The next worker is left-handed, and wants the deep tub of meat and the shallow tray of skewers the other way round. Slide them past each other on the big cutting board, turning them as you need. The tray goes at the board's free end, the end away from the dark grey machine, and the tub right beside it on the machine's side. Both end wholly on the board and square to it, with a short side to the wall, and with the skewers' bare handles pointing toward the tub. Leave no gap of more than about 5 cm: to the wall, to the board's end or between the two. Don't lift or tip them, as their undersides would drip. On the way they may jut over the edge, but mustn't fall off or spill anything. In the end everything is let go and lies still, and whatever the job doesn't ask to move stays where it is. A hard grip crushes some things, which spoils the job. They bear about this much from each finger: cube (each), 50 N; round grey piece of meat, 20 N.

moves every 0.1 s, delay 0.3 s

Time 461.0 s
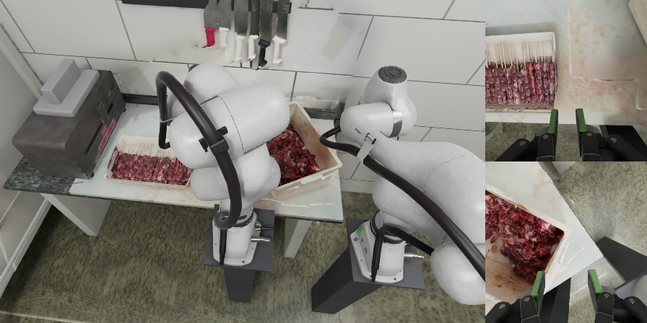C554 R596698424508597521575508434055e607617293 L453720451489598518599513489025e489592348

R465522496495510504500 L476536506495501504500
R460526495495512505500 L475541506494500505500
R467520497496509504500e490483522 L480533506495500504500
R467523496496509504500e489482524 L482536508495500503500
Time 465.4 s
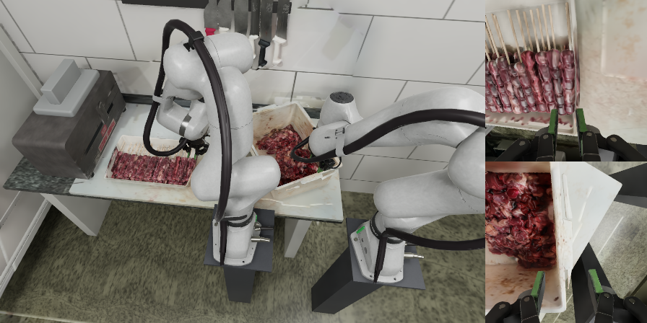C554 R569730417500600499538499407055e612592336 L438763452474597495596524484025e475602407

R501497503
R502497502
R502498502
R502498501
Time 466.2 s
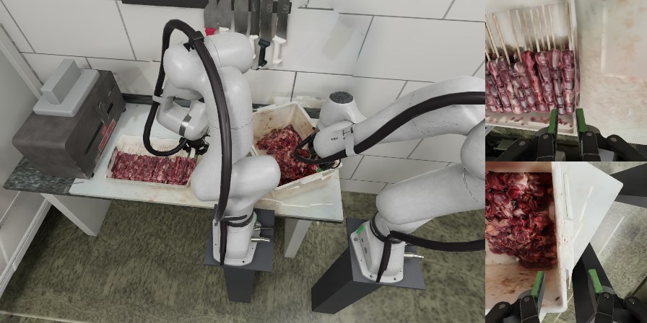C554 R568729418499600500538500407055e617591340 L438763452474597495596524484025e475602407

hold
hold
hold
hold
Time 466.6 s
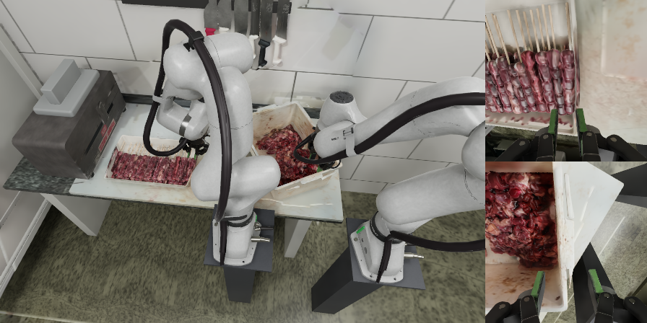C554 R568729418499600500538500407055e618591340 L438763452474597495596524484025e475602407

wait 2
R500515500501500500500 L500512499497500498500
R500530500503500501500 L500524499494499496500
R499534500503500501500 L500526499493499496500
R498543498502499501500 L498534500492499496500
R496544499502500501500 L498535502492499497500
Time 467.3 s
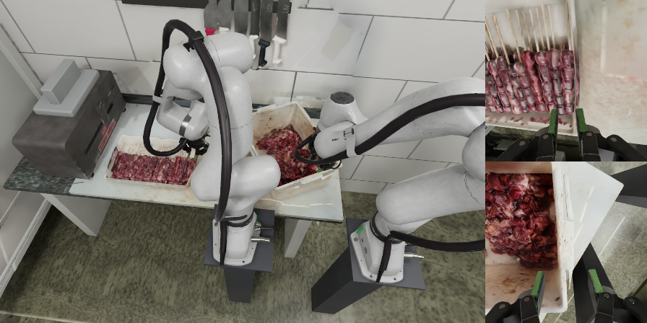C554 R569730418499600502538502407055e617591341 L438764451476597494596523484025e474603408

R496544501 L498535503493499497500
R497541501501500501500 L497532503494499497500
R497535502 L497528503494500498500
R496530502 L496523503495500498500
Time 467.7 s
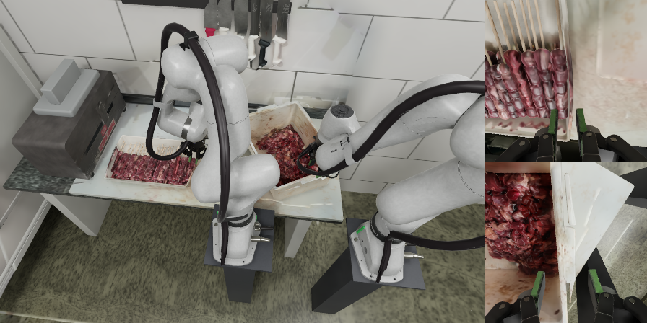C554 R569741417498600506538506408055e613590351 L438772450479597487597519485025e471608414

R496524502 L497519503497500499500
R495520503 L498515503
R494517504 L498513502
R493515505499501503500 L499512503
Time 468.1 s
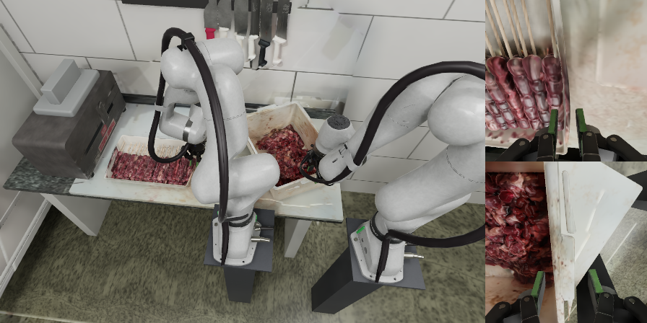C554 R570749416499600507539507408055e609591362 L438778451481597483597517484025e469613419

R493515505499502503500 L499512504
R494515506499502503500 L499512504
R494513505498502502500 L499510505
R493510504498501502500 L500508505
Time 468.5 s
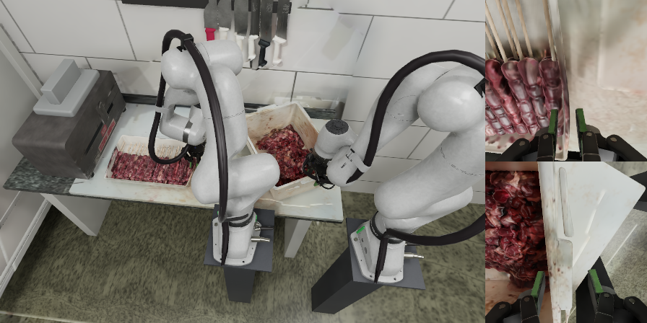C554 R570753416499600508539508408055e609593370 L438781450481596482597516484025e468616421

R491507504 L500506505
R492505504 L500505505
R493504504 L500505505
R494504503 L500504505
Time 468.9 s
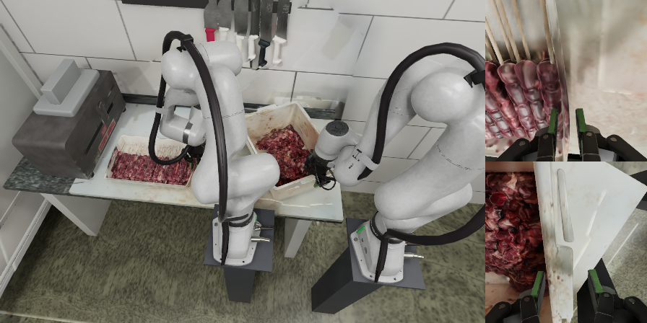C554 R570755416499600507538507408055e609593374 L438782450481596482597516484025e468617422

R495504503 L500504503
R496503502 L500503502
R497502501 L499502501
hold
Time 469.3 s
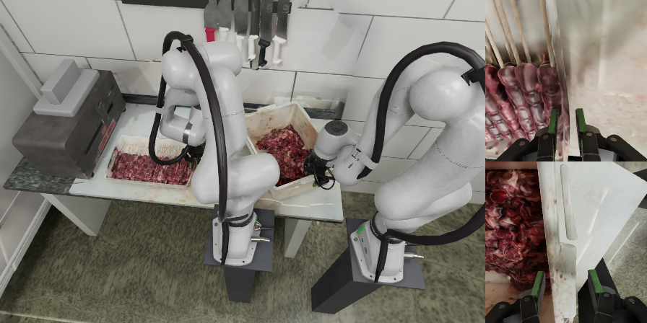C554 R569755417498600507538507408055e609594376 L438783451481597482597516484025e468617423

hold
hold
hold
hold
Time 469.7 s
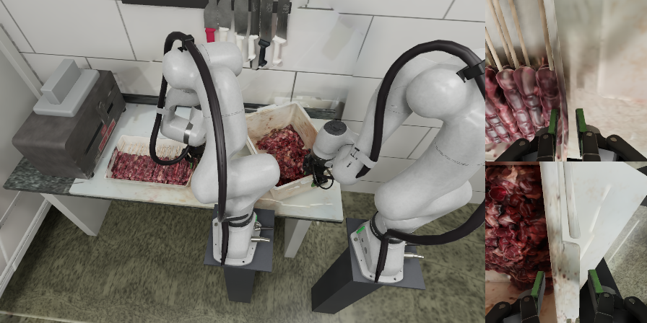C554 R568756417497600506538507408055e608595378 L438784451481597482597516485025e468618423

hold
hold
hold
hold
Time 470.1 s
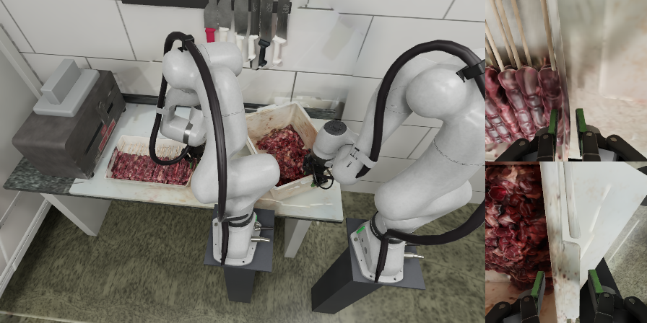C554 R568756417497600506538507408055e608595378 L438784451481597483597516485025e468618423

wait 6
R501500499
R502500498
R501500498
hold
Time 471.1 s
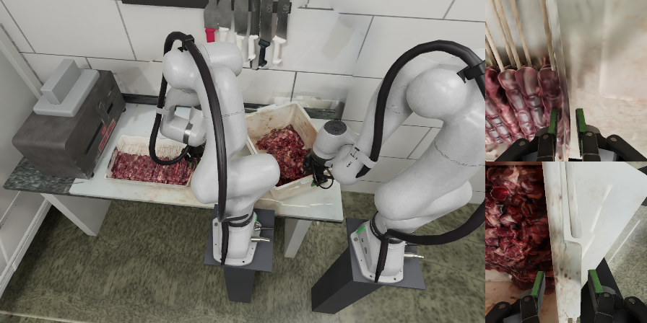C554 R568756418497600506538507408055e609594377 L438784451481597483597516484025e468618423

hold
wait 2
R500500500500500500460 L500500499499500499475
R500500500500500500460 L500500499499500499475
R500500500500500500460 L501500499499500500479
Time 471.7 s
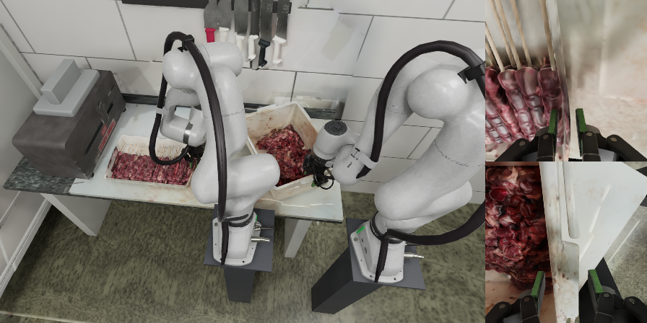C554 R568755417497600506538507408054e609594377 L438784451481597483597516484023e468618423

R500500500500500500460 L501500499499500500489
R500501500500500500467 L499500499499500500492
R501501499500500500470 L499500499499500500492
R501501499500500500470 L499500499499500500492
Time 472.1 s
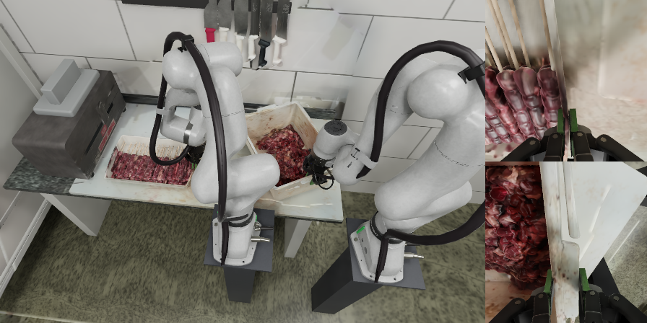C554 R568755418497600507538507408030e609594377 L438784451482597482598516484009e468618423

R501501499500500500470
hold
hold
hold
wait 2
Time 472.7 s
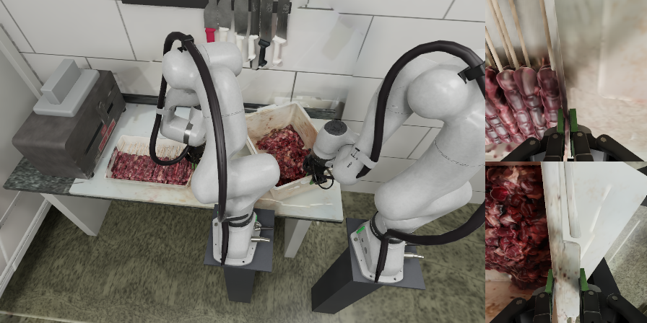C554 R568755418497600507538507408030e609594377 L438784451482597483598516484009e468618423

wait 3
R507501504500497500490 L496500494499499500492
R514504509500493500490 L492499490499498500492
R524506515500489500490 L488499484
R533508520499485500490 L484498479499499500492
R544510525499484499490 L481497473499500500492
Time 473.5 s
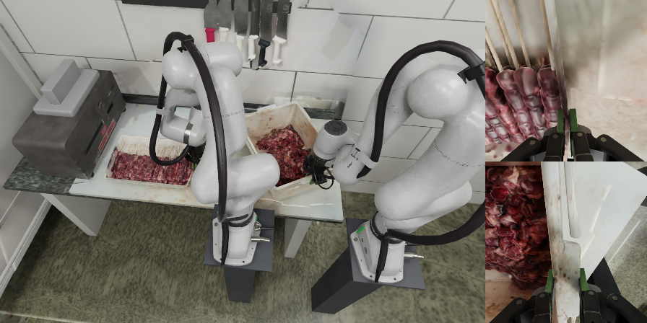C554 R568755418497600507538508408030e609594377 L438784451482597483598516485009e468618423

R552508528499483498490 L478496468499502500492e494495493
R560506531499481497490e526502514 L478496464499503501492
R571508535499478497490e532504518 L478498463498504501492
R565509533499482497490 L483499471498504501492
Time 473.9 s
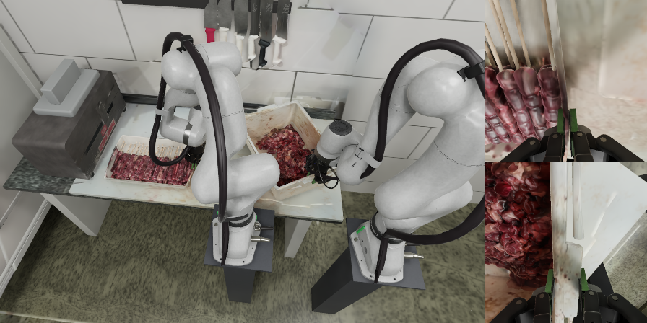C554 R570755419495600507545509411031e610594378 L437784450482597483598515485009e468618423

R567507533498480497490e531503515 L486501475498504501492
R567508533498480497490e531504518 L490503481499503501492
R572507535498479497490e535504515 L491502480499504501492
R569508534498478496490e534505518 L492500482498503501492
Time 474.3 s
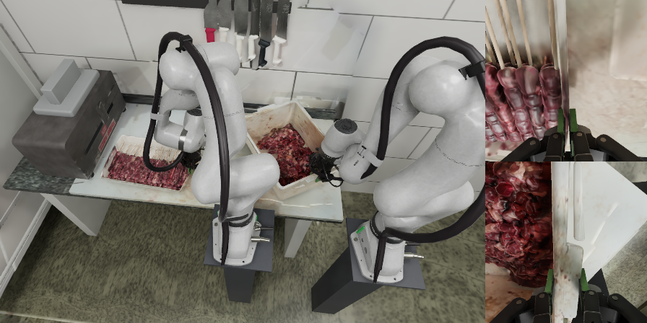C554 R575755421494599508552510415031e612594379 L434784444482597483597515482008e467617422

R569510534498478496490e534506521 L492502483498502501492
R566511533498481496490e532507523 L493503485
R571513537498477496490e536509526 L493503481498503501492
R572515537498476496490e537510529 L493502481498503501492
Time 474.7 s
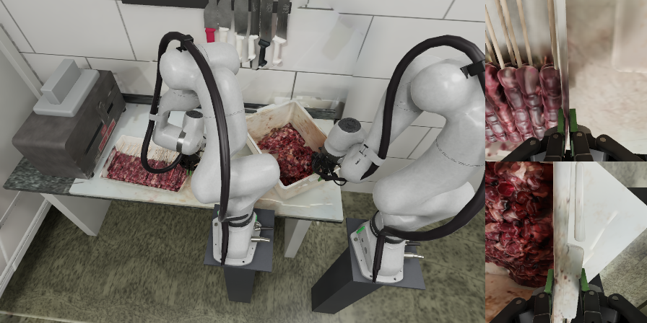C554 R578755422493599508552510415031e613594379 L433784442482597484597515481008e467618422

R569514536498478496490e536509527 L494500482498502501492
R569515536498477496490e536510529 L495498484
R563517533498482496490e533511531 L496497486
R556518530497483496490e532513531 L495499481498502501492
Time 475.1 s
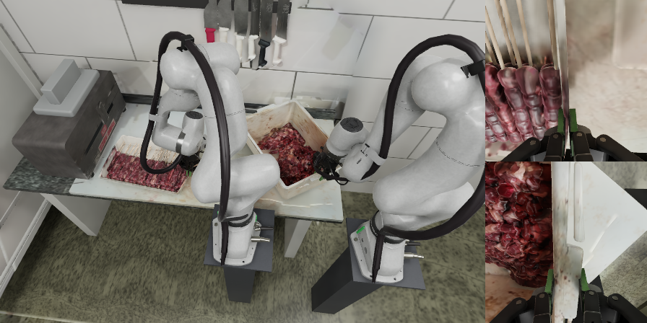C554 R580755423493599508556511418031e615594379 L432784441482597484597515479008e467618423

R564518536497480496490 L496501475498504501492
R566516539496481496490e541512527 L496501471498505501492
R566516539496480495490e541512527 L497503474498503501492
R561515536496484496490e539512526 L499504479
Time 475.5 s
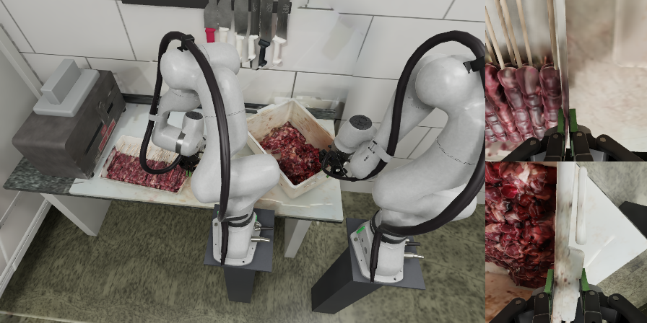C554 R586755426492599509562512422031e618595381 L432784440481597484596515478008e468618423

R559513537495483496490e540511521 L501503479498502501492
R559514537495482496490e541512524 L502501480
R563513542496483496490e544513523 L504501476
R555514543496486497490 L506502474498502500492
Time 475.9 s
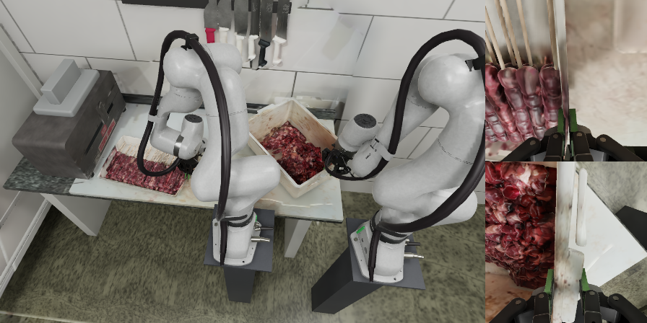C554 R591756429492599509567512427032e621595382 L431784437480597485596515475008e469618424

R555511546495484497490e544515522 L508502472499502500492
R554513546495484497490e545516524 L508501475
R554510551496483497490e546516523 L511498475498502500492
R554512551495483497490e547517525 L511500479
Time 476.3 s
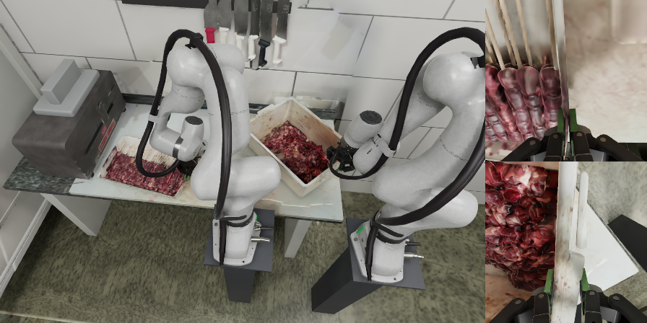C554 R597756433493599509572511432032e625596383 L431784434479597486595516472008e471619426

R554509556496484498490 L514499478
R542509553496486500490e544519524 L516500478499501499492
R545507561496483499490e547520524 L519500476500502499492
R540507565497484501490e547523527 L521501475
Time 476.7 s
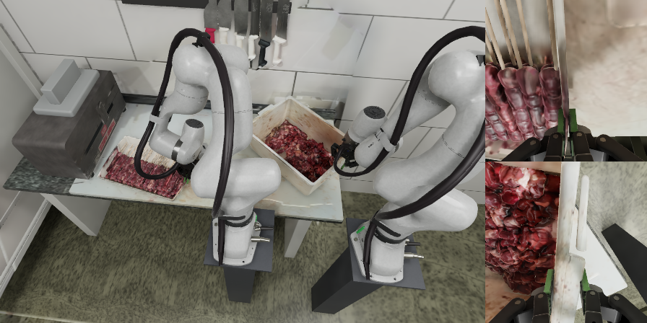C554 R603756438494600508577510436032e628596384 L431784431478596485594517469008e475621428

R538506563497483500490e546521525 L522499480
R534504568497484501490 L524500481499501498493
R520507560498487503490 L526502480
R514506562498484502490e537526530 L528503477499501497493
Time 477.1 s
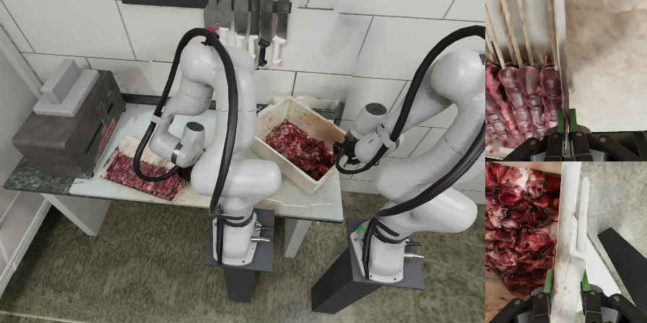C554 R609757445497600505583506444033e631597386 L431784428477596486593518467008e479623431

R511509569498481503490e539530536 L531504476500501497493e530516514
R504507570499483504490 L532506475499501497493e531518514
R496505567500482505490e533529534 L534507475499501497493
R493507573500480505490e535533539 L535508476499500497493
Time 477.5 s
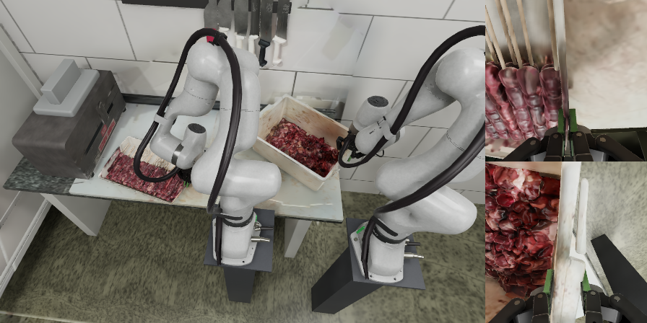C554 R613757451498600503586504449034e635599388 L432784426476596486592518465008e483625433

R487507574500482506490 L537509475499500497493
R478508564501485507490 L540511474498500496493
R472505555501487506490 L543510472498500496493e527515509
R466506551502488507490 L547509471498500496493
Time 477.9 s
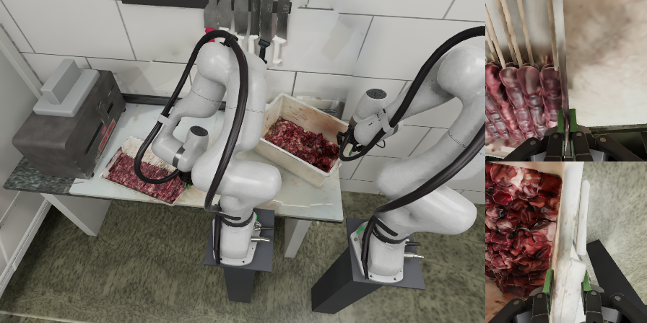C554 R615757461499600501591501459034e639603393 L433784424474596488591520463008e489629436

R461505550502488507490 L550510470498500495493
R456503551503488507490 L552510470497500494493e526511505
R451502552503488508490 L556509470497500494493
R445500554503487508490e506527533 L556510471497500494493
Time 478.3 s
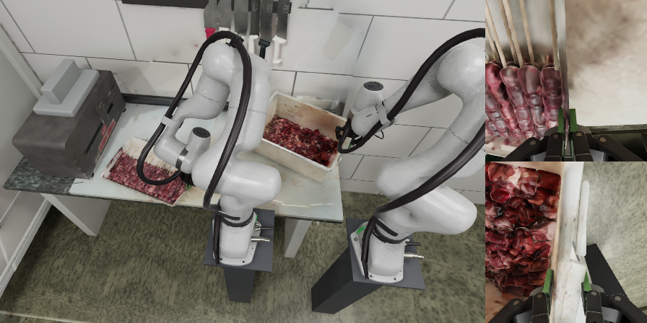C554 R615757466500600500593500463035e641605396 L434784423473596488591521464008e492630436

R446499554503487508490 L554507473497500494493e522502499
R442500552503488508490 L558505473497499494493
R442502547503490508490 L563505473497499494493e527496496
R441504542503491507490 L567506473497499494493
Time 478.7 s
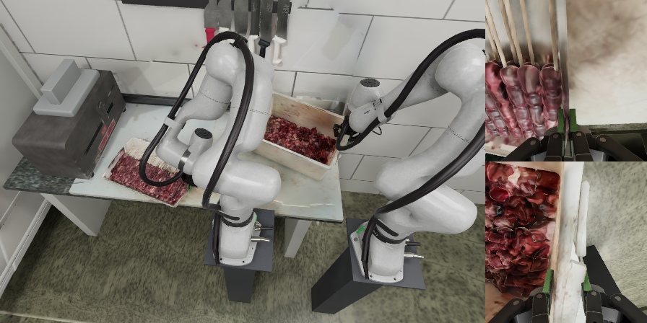C554 R612757471500600499595500468035e641607399 L436784422473595488591522464008e495630437

R440507540503492507490 L565507474497499493493
R439506538502492507490 L563504478498498493493e520491492
R437505537502493507490e492527531 L565505478498498492493
R438505537502493507490 L565503479498498492493e519488490
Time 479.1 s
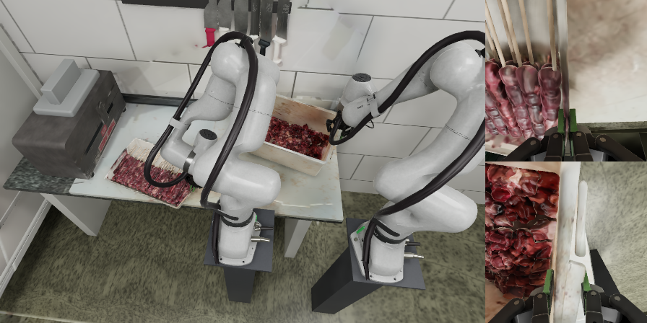C554 R605757478499600500596501473034e641611403 L439784421471595488591522464008e498630436

R434507536502493507490 L569504479498497492493
R444506529502495507490e493523526 L568502480498497492493e519485488
R439505531502495507490 L572500481498497492493
R444504527502496507490 L572502481498497492493e521484487
